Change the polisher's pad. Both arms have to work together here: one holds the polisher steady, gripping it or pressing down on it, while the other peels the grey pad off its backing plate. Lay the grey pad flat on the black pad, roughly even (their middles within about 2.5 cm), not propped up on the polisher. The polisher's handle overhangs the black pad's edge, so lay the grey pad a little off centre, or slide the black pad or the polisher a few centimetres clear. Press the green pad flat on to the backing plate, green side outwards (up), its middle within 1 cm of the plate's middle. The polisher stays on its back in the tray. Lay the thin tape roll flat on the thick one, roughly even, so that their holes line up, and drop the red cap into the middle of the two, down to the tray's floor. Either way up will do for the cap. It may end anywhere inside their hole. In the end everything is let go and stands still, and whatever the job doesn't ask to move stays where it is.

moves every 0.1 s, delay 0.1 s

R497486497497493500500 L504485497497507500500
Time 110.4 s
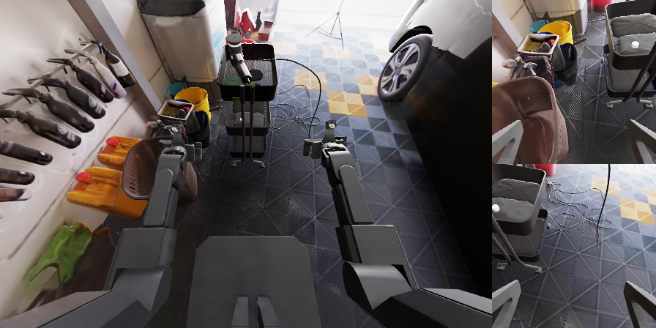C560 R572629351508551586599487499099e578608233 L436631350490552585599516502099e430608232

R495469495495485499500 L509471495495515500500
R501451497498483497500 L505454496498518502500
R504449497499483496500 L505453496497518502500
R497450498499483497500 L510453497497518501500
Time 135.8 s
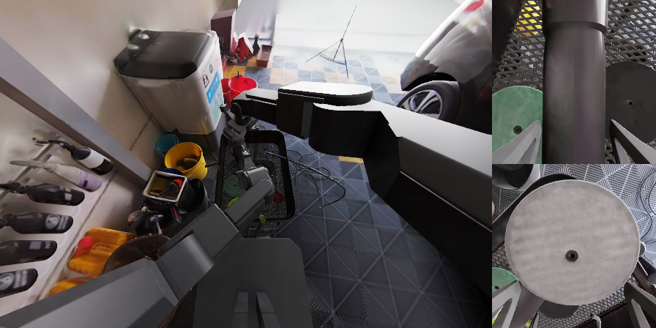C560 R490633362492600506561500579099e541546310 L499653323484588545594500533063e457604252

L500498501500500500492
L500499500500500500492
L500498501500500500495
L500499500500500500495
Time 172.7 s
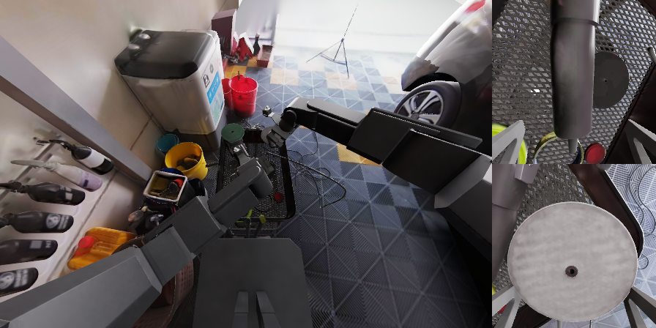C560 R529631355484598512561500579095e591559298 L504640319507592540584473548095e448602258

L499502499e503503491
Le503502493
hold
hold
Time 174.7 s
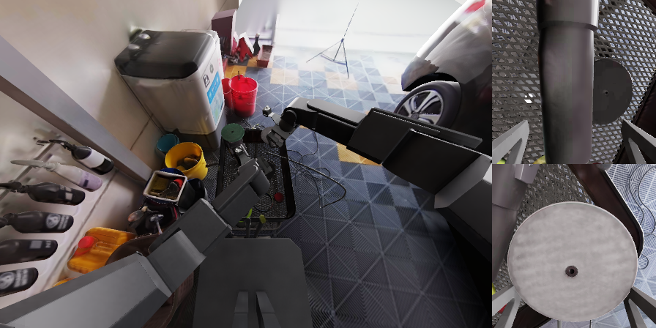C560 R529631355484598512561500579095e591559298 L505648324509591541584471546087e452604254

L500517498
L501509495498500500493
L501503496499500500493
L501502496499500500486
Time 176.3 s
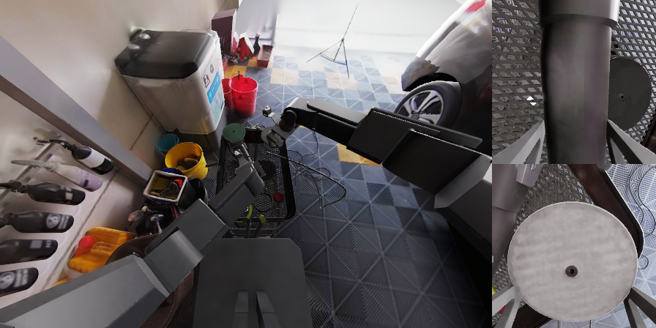C560 R529631355484598512561500579095e591559298 L503654324512591539587472541057e449604253

L490500497500505501490
L489500497500506502490
L488500497501506502490
L487500497501505502490
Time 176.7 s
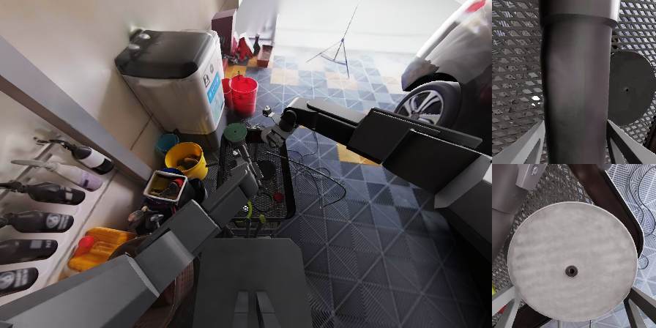C560 R529631355484598512561500579095e591559298 L501654323515591537589471534057e444603253

L486500497500506502490
L485500497500506502490
L488500499500503502490
L491500500
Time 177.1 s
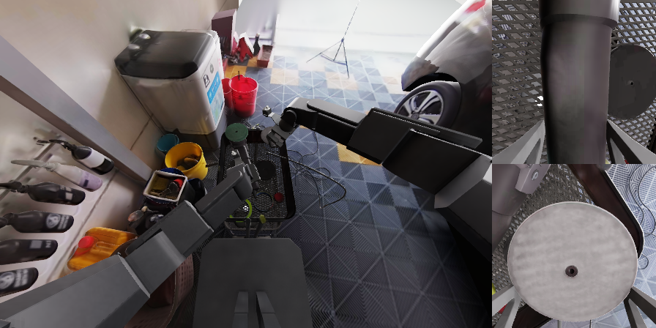C560 R529631355484598512561500579095e591559298 L499654322518591536592471527057e440602253

L492500501
L492500501
L492500501
L492500501
L493500501
L494499502
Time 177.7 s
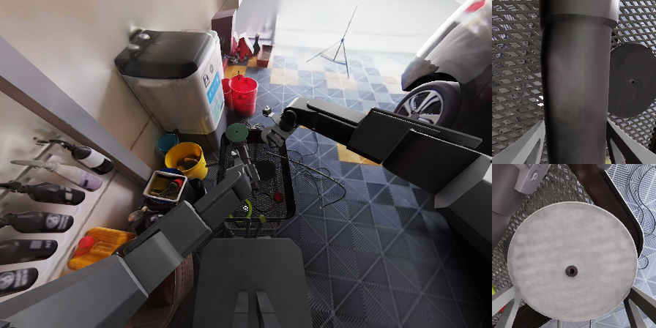C560 R529631355484598512561500579095e591559298 L499654321518591536592472527057e439602253

L495498502
L495499502
L496499502
L497499502
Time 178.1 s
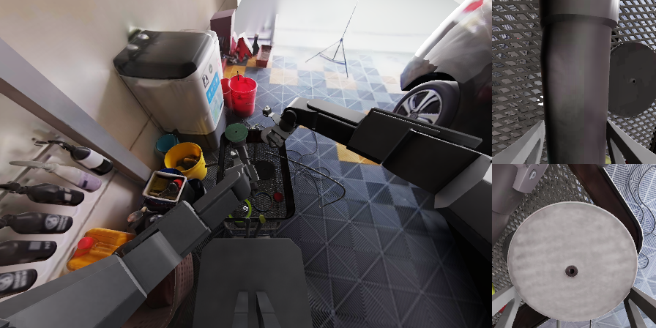C560 R529631355484598512561500579095e591559298 L498654321517592536592472527057e438602253

L497500501
L498500501
L498500501
L498500501
L498500501
L498499501
L498500500
L498500500
L498500500500500500536
L498500500500500500536
L502498500501500499526
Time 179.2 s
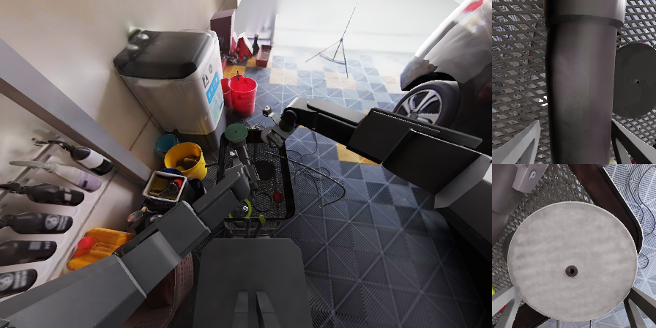C560 R529631355484598512561500579095e591559298 L496655321516592536592473527075e438602253

L509494500501501498507
L511493500
L509494500
L508495500
L506480498
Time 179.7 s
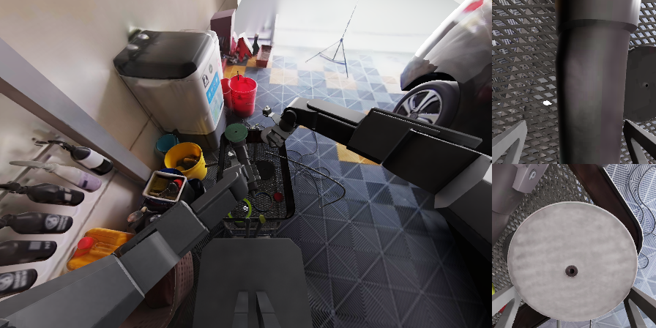C560 R529631355484598512561500579095e591559298 L495655321515592536593474528091e437602253

L502466495
L499458497503501499500
L494472503503501501500
L487473507505505502500
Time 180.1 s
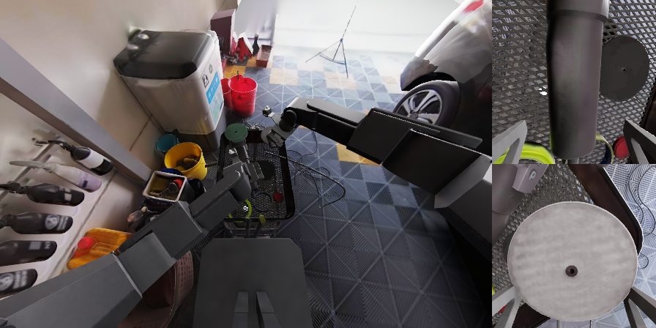C560 R529631355484598512561500579095e591559298 L497646318518592534591472529091e435601254

L483469505504508502500
L475470509507513503500
L475474514510516504500
R496503486499498496490 L475482510508516504500
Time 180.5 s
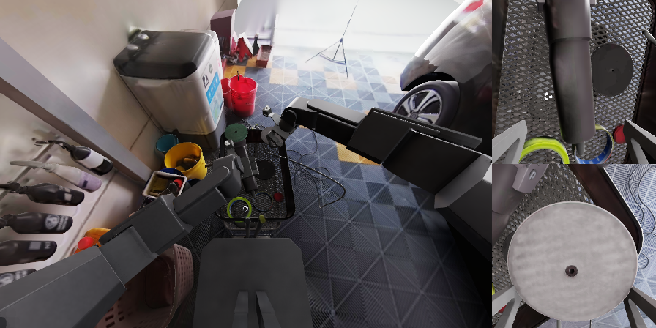C560 R529631355484598512561500579095e591559298 L492636320521590537595472514091e426596258

R492508473499496493490 L477486508506515504500
R488509471500494495490 L480489508504510503500
R489512466499494494490 L481488509504510503500
R492510466500495492490 L480487508505513503500e474483500
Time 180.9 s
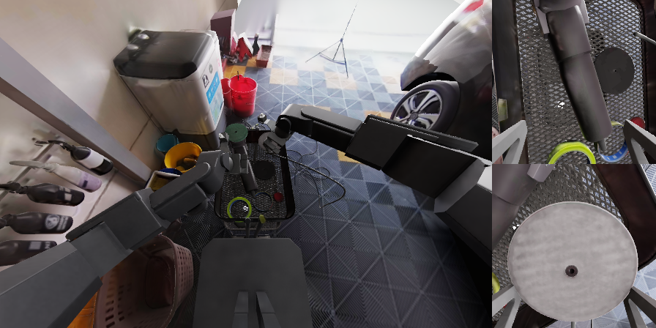C560 R527633348491599512559496581095e590561296 L486631322526588539596475493091e414590260

R491507471500495495490 L478488509505510503500e477485499
R490512470499495495490 L475488511505510503505
R494516471500496493490 L476485511506514503505
R492525474499496496490 L468482516508515505500
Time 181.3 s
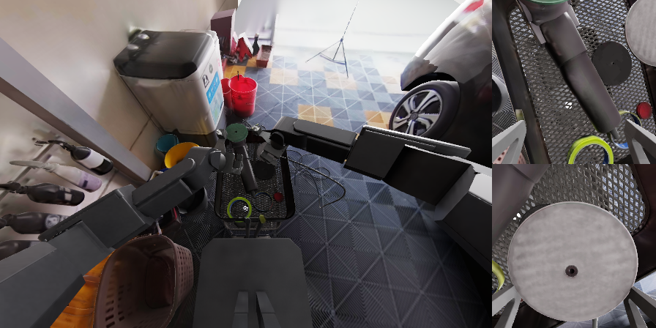C560 R525637338501599513555489583095e590564294 L481628323532587537593477472094e406585259

R492531479499497499490 L467482516508515504500
R494520489 L468483515507514504500
R497508496 L468485515507514505500
R499501501 L466486517507514505500
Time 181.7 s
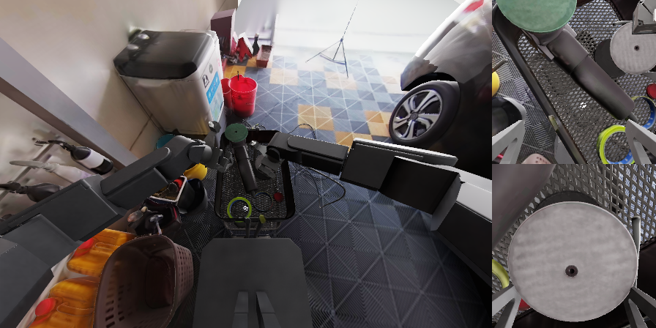C560 R524646331502599512552489585095e588569292 L473622327539584537583484447095e395574260

L466487516506515505500
Re497494505 L474493511504507504500
Re497493505 L476495510503505504500
R498498501 L482495505503510503500
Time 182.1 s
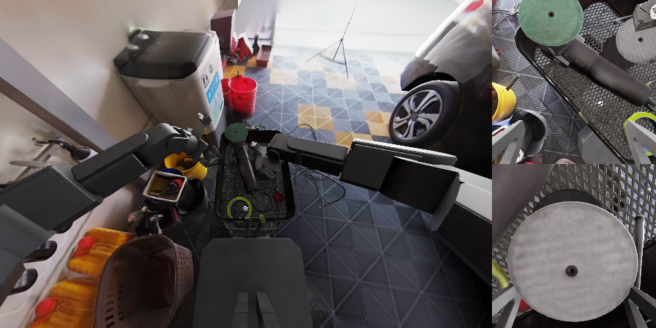C560 R524646330503599512552489584095e588569292 L465617331543583536572492431095e388565261

R498497502 L476492511504508504500
R498498501 L478495510502502503500
L483497506501502503505
R500498501 L487497503501505502505
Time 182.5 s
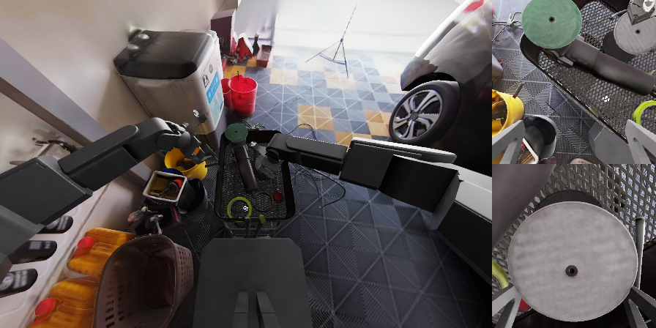C560 R524646331503599512552488585095e588568293 L461615332546582534564496424096e385561262

L483495507502504503500
L481495509502502503500
L484496507502503503500
L484497506502503503500
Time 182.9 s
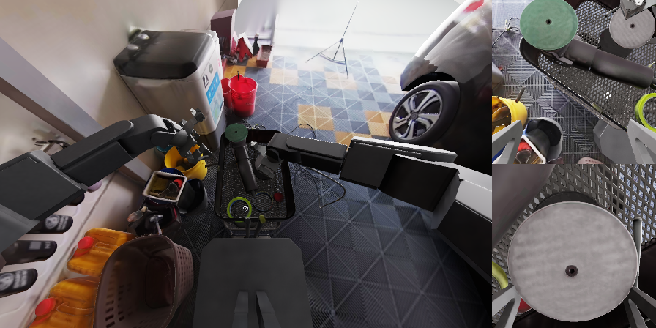C560 R524646331503599512552488585095e588568294 L459613333548582532558498419099e384558262

L485497506502502502500
Re499494503 L486499505501500503500
Re499494503 L488500503501499503500
R501498501 L491499502
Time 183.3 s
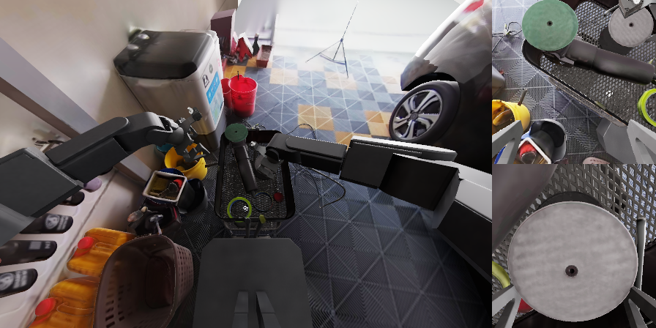C560 R524646331502599511553489584095e587567294 L458612334549581532555499417099e383557262

L491499502
L492500502
L492499502
L494499502
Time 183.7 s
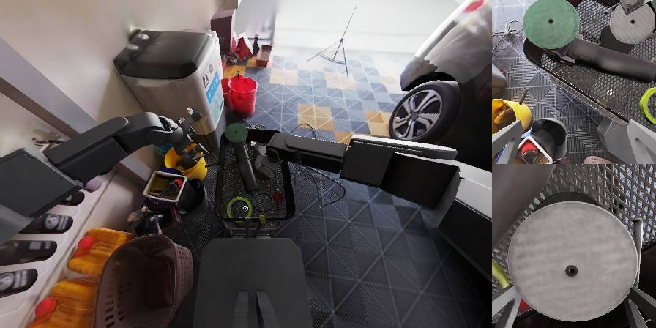C560 R524646331503599512552489584095e587566294 L457612334548582532555500417099e383556262

L496498502
L498499501
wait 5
R500509499
R500517498
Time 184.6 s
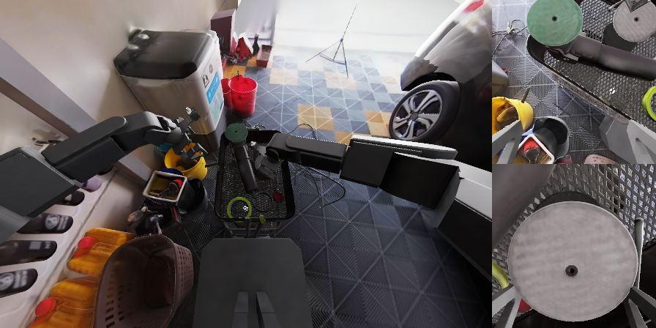C560 R523646331502599512552489584095e587567294 L455612334547582532556501417099e383556262

R502519498499501499490
R499519494
R498515496
R498512498
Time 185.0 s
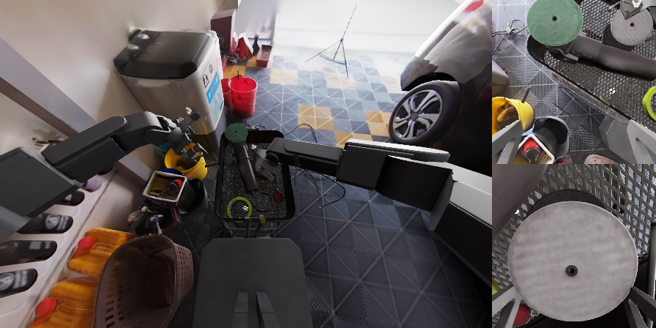C560 R524652331502599512553489584095e585569294 L455612334547582532556501417099e383556262

R499510499
R499509498
R498509497
R496509497
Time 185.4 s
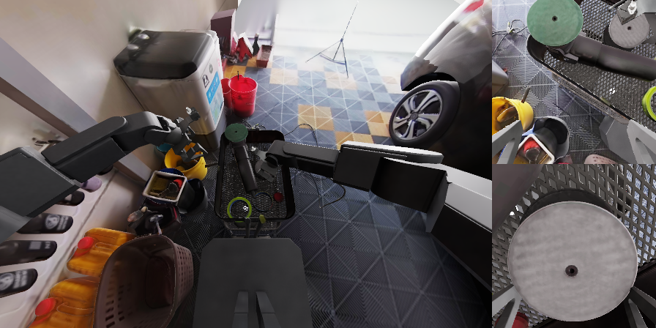C560 R524656331502599512553488584095e584570293 L455612334547582532556501417099e383556262

R496509497
R496506498
R498503498
R499501499
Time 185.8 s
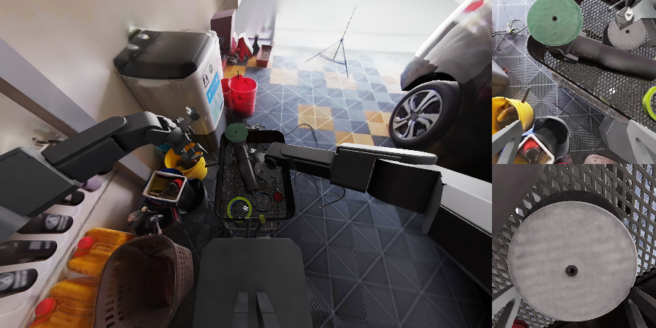C560 R523658331502599512553489584095e582571293 L455612334547582532556501417099e383556262

R498501498
R499501498
R498501498
R498501498
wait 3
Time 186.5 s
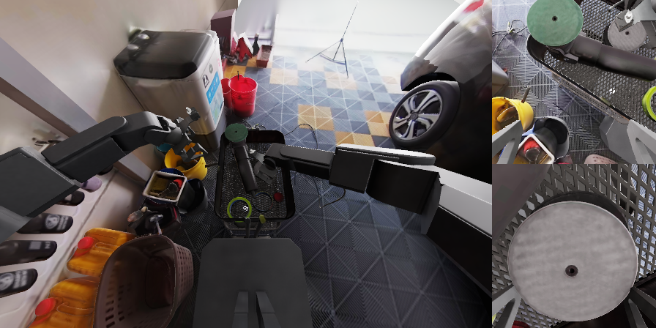C560 R523658330502599512553489584094e582571293 L455612334547582532556501417099e383556262

hold
hold
R500499500500501501514
R500499500500501501506
R500498500500500500505
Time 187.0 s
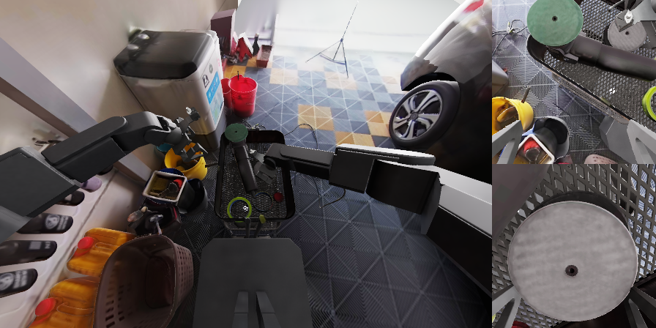C560 R523659330502599512553489584097e582571293 L455612334547582532556501417099e383556262

R501498501
R500498502
R501497502
R502488501
R503479500
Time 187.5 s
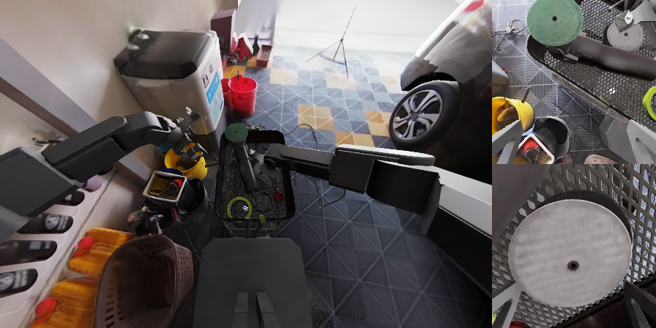C560 R523659330503599511553489584099e582571293 L455612334547582532556501417099e383556262

R498460496
R499445498
R493449489500496504493
R488461477497492504493
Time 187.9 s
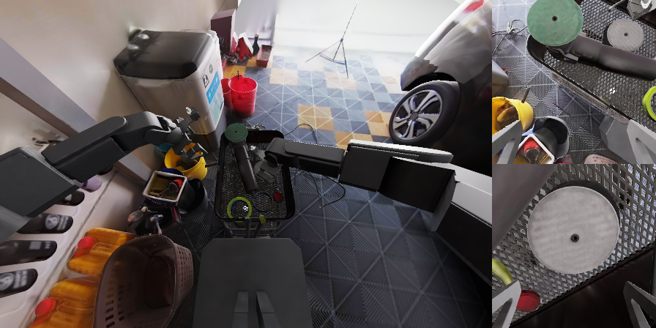C560 R524646327505599510553489584098e587568293 L455612334547582532556501417099e383556262

R487479465495490503486
R488490462494489503486
R493497467494491501486
R497508469495493500486
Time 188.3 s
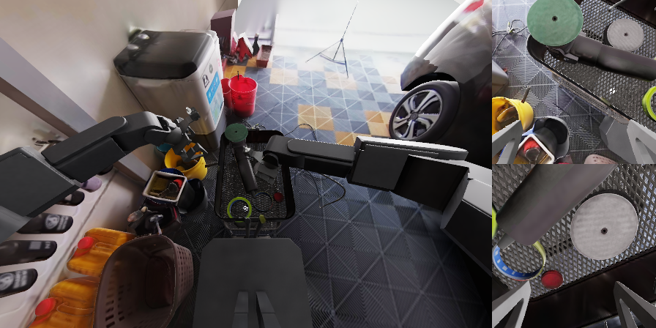C560 R518638317500600506543495590078e590566293 L455612334547582532556501417099e383556262

R498512474495494500486e499498501
R499511478496495500486e498496503
R500511488498497500486
R499508499500499501486
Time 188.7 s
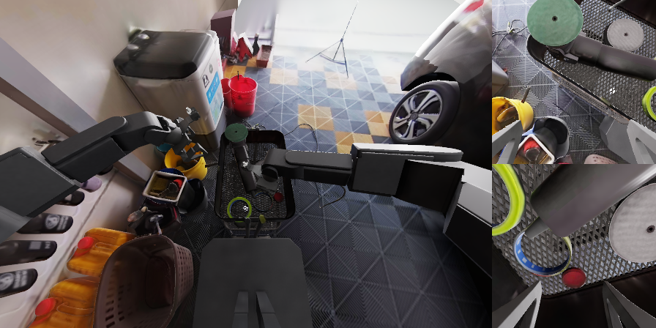C560 R518644308500600499536501593055e590567293 L455612334547582532556501417099e383556262

R501509500500500500486
R502510500500500499486
R500510498500500499486
R499510496499500499492e494499503
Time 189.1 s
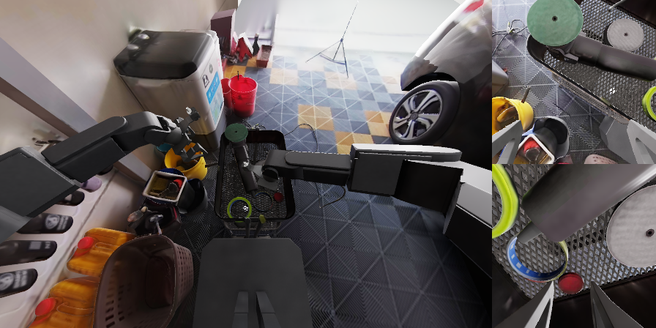C560 R518646309499600500536500593033e589567293 L455612334547582532556501417099e383556262

R499509496e494498503
R500507498
R500504502
R500502500
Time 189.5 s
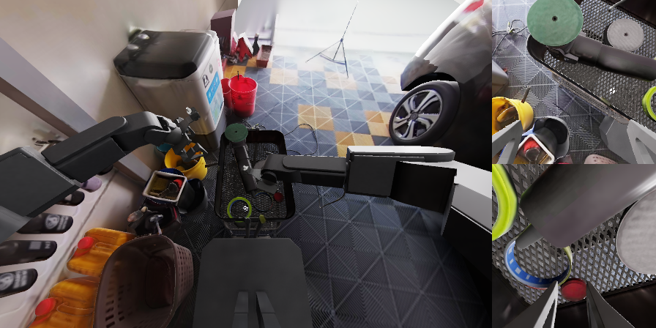C560 R518650308500600499536501593027e587568293 L455612334547582532556501417099e383556262

hold
hold
hold
hold
hold
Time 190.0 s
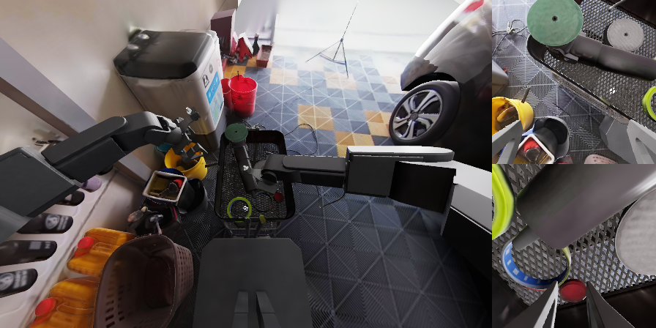C560 R518650308500600499536500593027e587568293 L455612334547582532556501417099e383556262

hold
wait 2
R499508498
R498515497500499500500
R499517496
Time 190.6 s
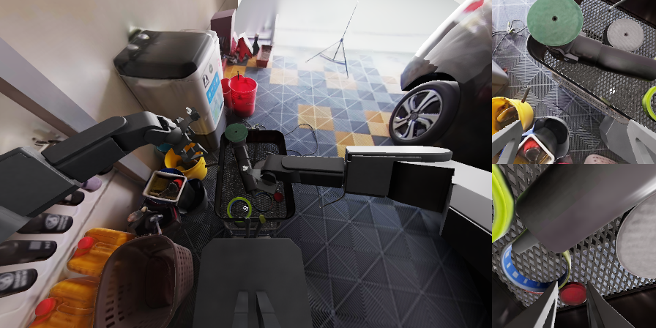C560 R517652308499600500536500593027e586569293 L455612334547582532556501417099e383556262

R500516495
R501513497
R501510499
R501507499
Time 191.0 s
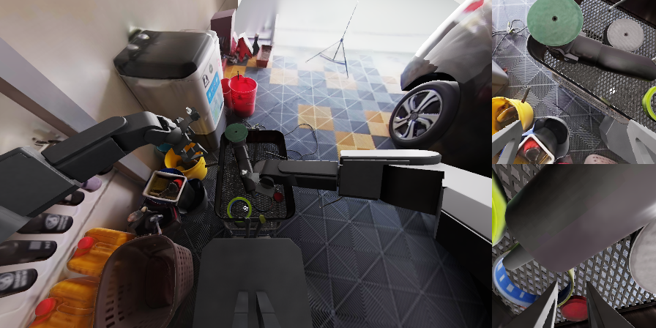C560 R517657307500600499536501593027e584571293 L455612334547582532556501417099e383556262

R501507498
R501508498
R501509499
R501507499
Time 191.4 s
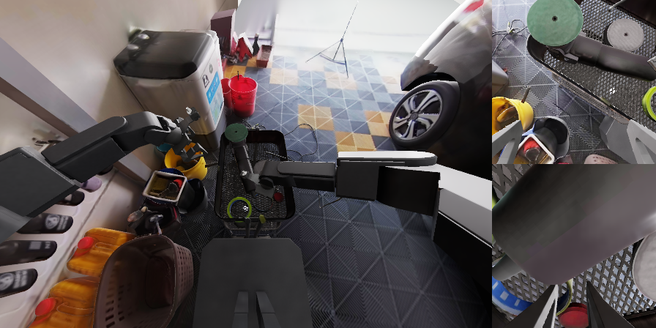C560 R517660307500600500536501593027e583572292 L455612334547582532556501417099e383556262

R501503498
R501501498
hold
hold
hold
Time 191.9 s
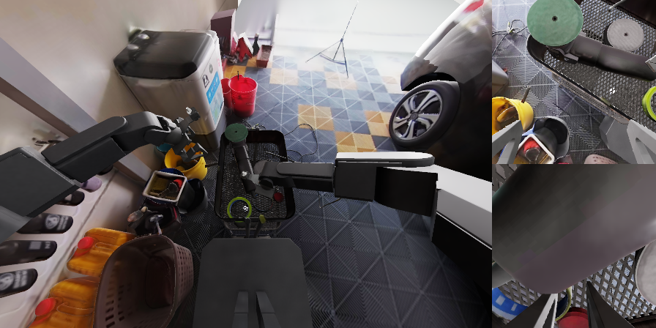C560 R517661307500600500536500593027e582572292 L455612334547582532556501417099e383556262

R500500498
hold
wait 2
R500499500500499500495
R500499500500499500495
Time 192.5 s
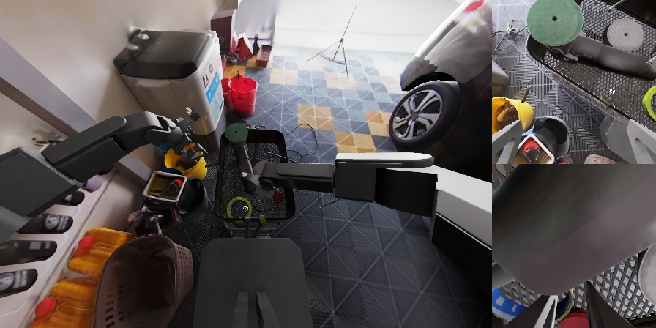C560 R517661307500600500535500594026e582572292 L455612334547582532556501417099e383556262

R500499500501500500490
R500499501501500500490
R499498499500500501491
R499498499500500501493
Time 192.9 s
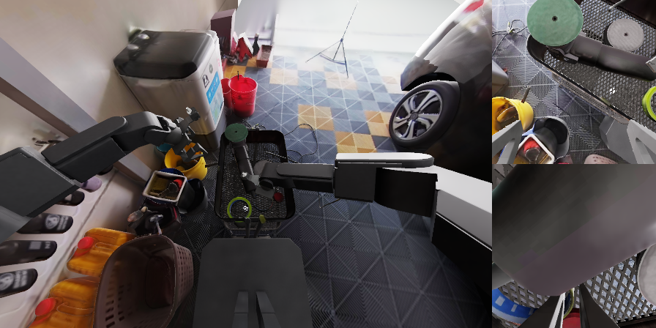C560 R517661307500600500535500594013e582572292 L455612334547582532556501417099e383556262

R500498499499500500494
R501499499499500500495
R500499500500500500495
R500498500500500500495
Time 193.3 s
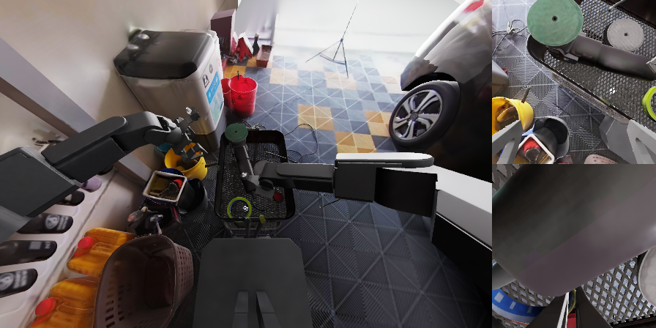C560 R517662307500600500535500594007e582572292 L455612334547582532556501417099e383556262

R503494499497500493505
R505490498494500485500
R504489499496499489500
R507489503499500496500
R511477502502501502500
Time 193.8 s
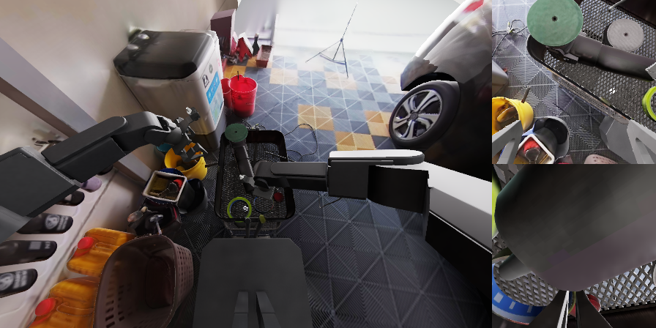C560 R518660304514599493534502594007e579572294 L455612334547582532556501417099e383556262

R510465502504500507500
R503456504505499510500
R495453507506500512500e528476502
R479465503505493509500e504482509
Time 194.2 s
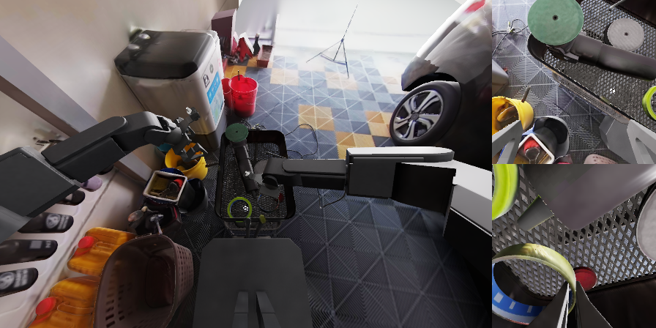C560 R521649303506600496535502594007e587568293 L455612334547582532556501417099e383556262

R469477499503487504500
R475490498501490502500
R469494497501489502500
R470496500502488500500
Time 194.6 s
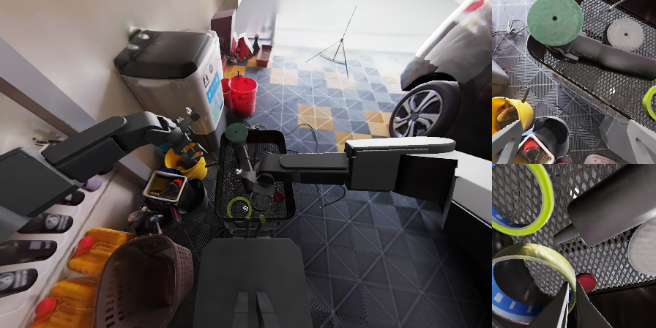C560 R512642302499600498524502597007e585565297 L455612334547582532556501417099e383556262

R468497502502489499500
R467497503502489500500e464491516
R474499504502491499500e469489514
R480498506502492498500
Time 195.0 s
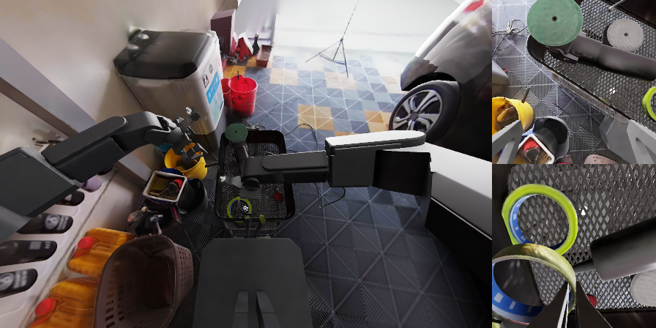C560 R500642299499600498508502600007e574564300 L455612334547582532556501417099e383556262

R481498504502493499500
R489499504501496499500
R493502506
R496505508502499500500
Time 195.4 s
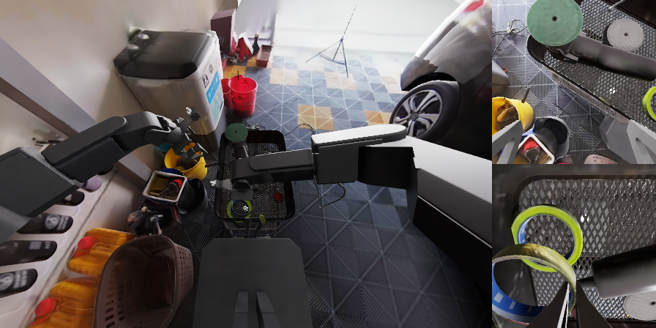C560 R494643298500600498499502600007e566563302 L455612334547582532556501417099e383556262

R495506506
R495505504501498499500e489496503
R495504504e489495503
R495505503
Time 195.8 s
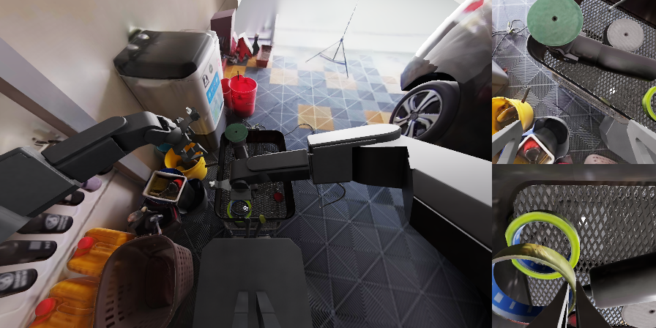C560 R492646299499600499497501600007e564564303 L455612334547582532556501417099e383556262

R495503506501499500500
R497502505
R499500505
R500499504
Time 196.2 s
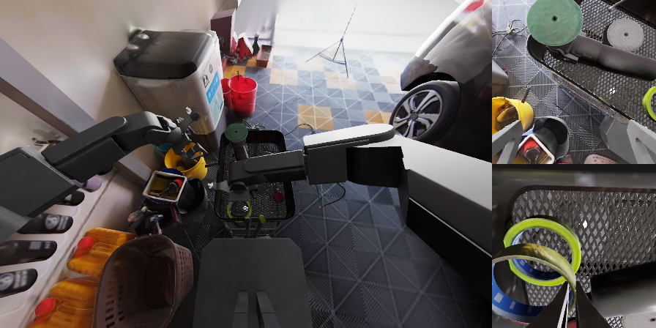C560 R491647299499600499496501600007e561564303 L455612334547582532556501417099e383556262

R499498504
R499498504
R499498504
R499498503
R499498502
R500498502
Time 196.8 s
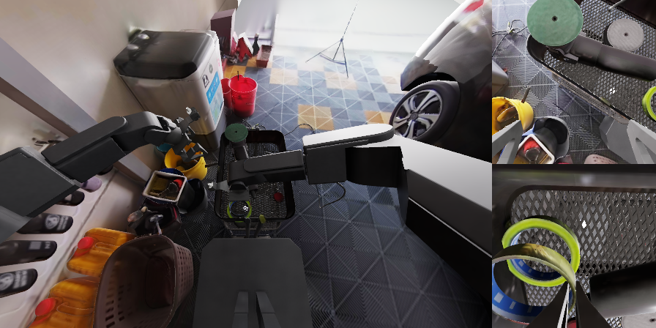C560 R491648299500600499496501600007e561564303 L455612334547582532556501417099e383556262

R500498502
R500498502
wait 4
R498506497
R497512496
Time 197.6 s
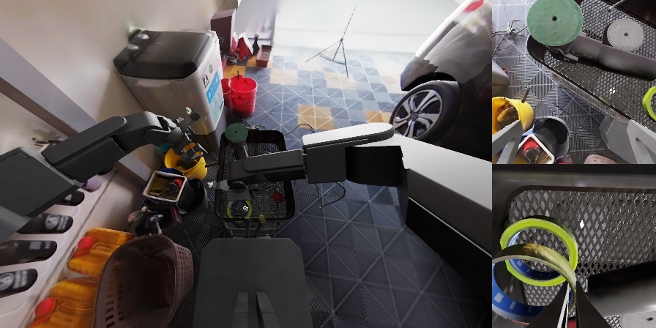C560 R491648300499600499496501600007e561564303 L455612334547582532556501417099e383556262

R497515494
R499513492
R500512492
R500510495
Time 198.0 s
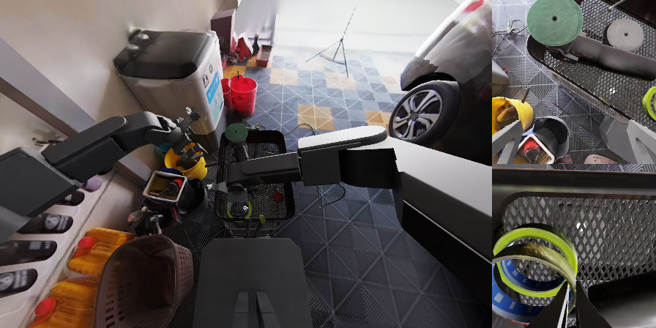C560 R489651299499600500496500600007e558565302 L455612334547582532556501417099e383556262

R500509495
R500509494
R500509494
R501510496
